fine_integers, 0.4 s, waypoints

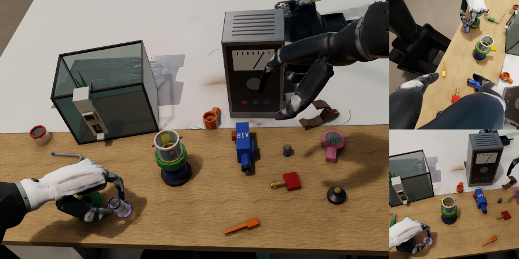R 430 -157 257, -36 60 -72, 87 49 -2, 53, tips -18 67 182, -20 141 190, -26 87 129, -44 91 126, -64 96 121. L 329 118 73, -12 -59 -80, 85 -48 23, 23, tips 10 97 158, 9 151 162, 19 114 109, 37 109 105, 54 114 103. Camera 12 -189 710, 60 23 -76, 19 -97 -14
43031,-15657,25707,-12278,-20859,-4706,5320,-1829,6709,18176,-1979,14100,19008,-2628,8711,12851,-4378,9078,12640,-6449,9597,12099,32882,11810,7316,22777,12258,-5580,2276,1007,9697,15756,939,15149,16221,1940,11420,10935,3652,10935,10537,5404,11358,10301

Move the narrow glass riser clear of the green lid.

43036,-15668,25706,-12303,-20870,-4697,5622,-1829,6709,18176,-1987,14029,19012,-2628,8711,12851,-4377,9078,12638,-6449,9597,12099,31367,10809,6919,24607,9127,-3440,0,1007,9703,15755,939,15133,16217,1940,11420,10934,3648,10937,10525,5404,11358,10301
